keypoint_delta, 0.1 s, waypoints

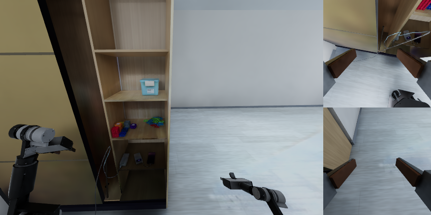R 486 802 583, 1 66 75, 100 0 -2, 74. L -574 472 519, -11 83 55, 98 0 21, 74. Base. Head 0 21. Camera 591, 0 35 93, 100 1 0

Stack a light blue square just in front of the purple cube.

R500500500 L500501499500499500500499502 B504505477
